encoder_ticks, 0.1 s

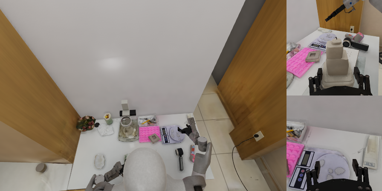R joints -5 12 25 -118 -15 55 53, 462 -323 173, 79 22 -57, 26 -97 -2, 71. L joints 53 36 -6 -129 -19 -9 -44, 215 81 178, 45 -88 -19, -89 -45 0, 71. Camera -52 4 1271, 62 -1 -78, -5 -100 -3
1991,2187,2330,706,1877,2678,2652,71,2653,2459,1984,578,1826,1942,1552,71

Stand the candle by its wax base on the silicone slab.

1991,2187,2330,706,1877,2678,2652,71,2624,2453,2012,584,1840,1956,1562,71
